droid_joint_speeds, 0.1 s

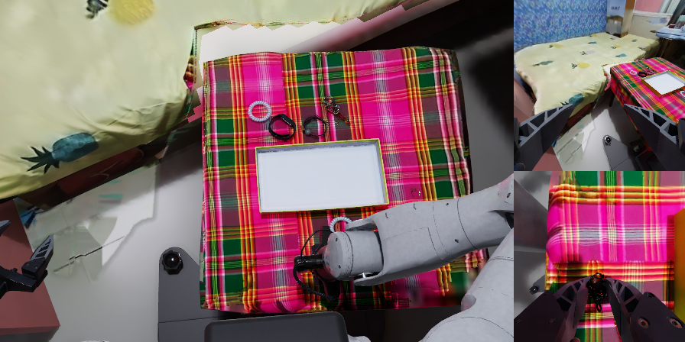R joints -16 -44 -48 -119 51 36 -9, 178 -125 25, 1 20 -98, 100 -2 0, 25. L joints 133 -73 -149 -120 -13 28 -69, 256 403 261, 75 -33 -57, -38 -92 3, 79. Camera 86 14 1169, 27 -2 -96, -8 -100 0

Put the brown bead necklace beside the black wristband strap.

[0.20, 0.11, 0.53, -0.08, 0.70, 0.33, -0.05, 0.81, 0.00, 0.00, 0.00, 0.00, 0.00, 0.00, 0.00, 0.00]
